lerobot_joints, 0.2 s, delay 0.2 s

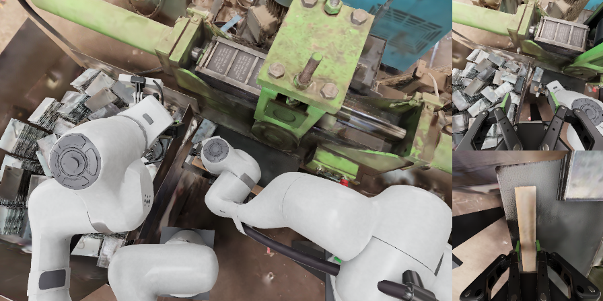R joints 67 30 -7 -118 6 147 -12, 296 202 16, 0 -1 -100, 93 -36 0, 36. L joints 4 -64 6 -161 0 126 11, 351 355 387, 49 -2 -87, -3 -100 0, 87. Camera 135 168 996, 25 2 -97, 8 -100 0
{"right_j1.pos": 66.6, "right_j2.pos": 30.1, "right_j3.pos": -6.8, "right_j4.pos": -118.0, "right_j5.pos": 5.7, "right_j6.pos": 146.7, "right_j7.pos": -12.0, "right_grip.pos": 41, "left_j1.pos": 4.1, "left_j2.pos": -63.5, "left_j3.pos": 6.1, "left_j4.pos": -160.9, "left_j5.pos": 0.5, "left_j6.pos": 126.2, "left_j7.pos": 10.5, "left_grip.pos": 100}

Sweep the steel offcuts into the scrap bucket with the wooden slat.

{"right_j1.pos": 66.8, "right_j2.pos": 29.0, "right_j3.pos": -6.9, "right_j4.pos": -118.6, "right_j5.pos": 5.7, "right_j6.pos": 146.3, "right_j7.pos": -11.7, "right_grip.pos": 71, "left_j1.pos": 4.1, "left_j2.pos": -63.5, "left_j3.pos": 6.1, "left_j4.pos": -160.9, "left_j5.pos": 0.5, "left_j6.pos": 126.2, "left_j7.pos": 10.5, "left_grip.pos": 100}
